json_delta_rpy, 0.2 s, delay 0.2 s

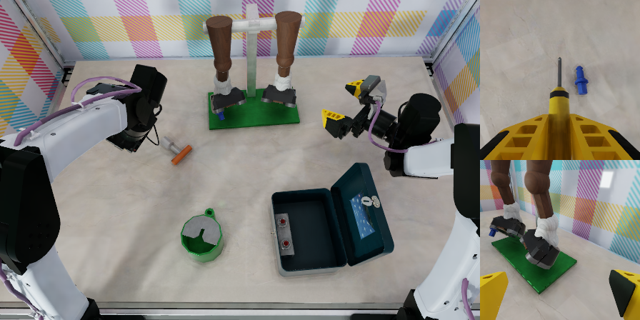R 486 -223 123, 68 73 -7, 73 -68 7, 94. L 419 284 86, 34 47 -81, 88 -46 11, 17. Camera 1 -3 701, 49 2 -87, 0 -100 -2

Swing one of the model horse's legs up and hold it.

{"right": {"position": {"x": 8.4, "y": 6.9, "z": 5.1}, "rotation": {"roll": 0.3, "pitch": -2.3, "yaw": 4.1}}, "left": {"position": {"x": -0.5, "y": -22.5, "z": 8.8}, "rotation": {"roll": -2.3, "pitch": -0.3, "yaw": -4.0}, "grip": 0.00}}
